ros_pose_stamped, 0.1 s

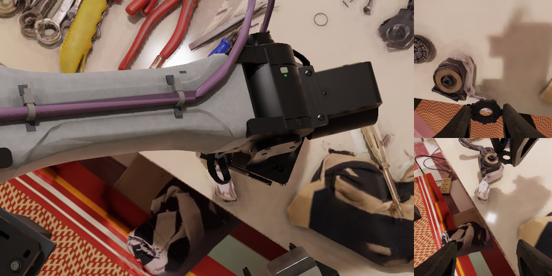R 159 -124 71, 42 71 -56, 87 -49 3, 51. L 249 -28 73, -1 1 -100, 19 -98 -1, 26. Camera 131 -56 784, 15 10 -98, 54 -84 0
right_pose: {position: {x: 0.1586, y: -0.1240, z: 0.0711}, orientation: {x: -0.760, y: -0.451, z: -0.409, w: 0.226}}
right_gripper: {position: 0.0507}
left_pose: {position: {x: 0.2486, y: -0.0277, z: 0.0727}, orientation: {x: -0.995, y: -0.095, z: 0.007, w: 0.003}}
left_gripper: {position: 0.0257}

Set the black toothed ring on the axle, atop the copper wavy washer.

right_pose: {position: {x: 0.1556, y: -0.1225, z: 0.0701}, orientation: {x: -0.762, y: -0.449, z: -0.404, w: 0.234}}
right_gripper: {position: 0.0517}
left_pose: {position: {x: 0.2484, y: -0.0120, z: 0.0917}, orientation: {x: -0.973, y: -0.233, z: 0.004, w: 0.001}}
left_gripper: {position: 0.0215}
